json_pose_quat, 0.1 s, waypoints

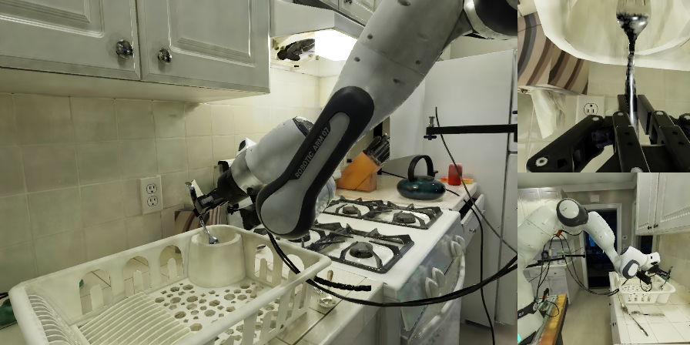R 819 -31 169, 83 -12 -55, 12 99 -4, 12. Camera 368 530 365, 46 -88 -15, -89 -46 -2
{"arm": {"position": [0.819, -0.031, 0.169], "rotation": [0.471, 0.041, 0.880, -0.046], "gripper": 0.012}}

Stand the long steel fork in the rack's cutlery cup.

{"arm": {"position": [0.824, -0.031, 0.145], "rotation": [0.477, 0.058, 0.877, -0.031], "gripper": 0.000}}
